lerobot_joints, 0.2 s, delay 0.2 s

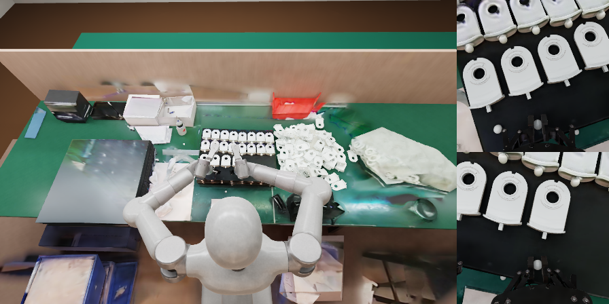R joints 75 22 -92 -86 134 27 -64, 501 -21 125, 39 9 -92, 19 -98 -1, 11. L joints -65 37 78 -91 -116 48 51, 512 115 128, 39 -15 -91, -34 -94 1, 11. Camera -81 14 1349, 51 1 -86, -3 -100 -2
{"right_j1.pos": 75.2, "right_j2.pos": 21.9, "right_j3.pos": -92.4, "right_j4.pos": -86.3, "right_j5.pos": 134.2, "right_j6.pos": 27.4, "right_j7.pos": -64.4, "right_grip.pos": 15, "left_j1.pos": -65.1, "left_j2.pos": 37.2, "left_j3.pos": 78.4, "left_j4.pos": -90.6, "left_j5.pos": -116.2, "left_j6.pos": 47.7, "left_j7.pos": 51.2, "left_grip.pos": 15}

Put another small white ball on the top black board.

{"right_j1.pos": 74.2, "right_j2.pos": 21.0, "right_j3.pos": -93.3, "right_j4.pos": -84.4, "right_j5.pos": 131.8, "right_j6.pos": 26.9, "right_j7.pos": -62.6, "right_grip.pos": 0, "left_j1.pos": -64.4, "left_j2.pos": 36.0, "left_j3.pos": 79.3, "left_j4.pos": -88.4, "left_j5.pos": -113.8, "left_j6.pos": 47.2, "left_j7.pos": 49.2, "left_grip.pos": 0}
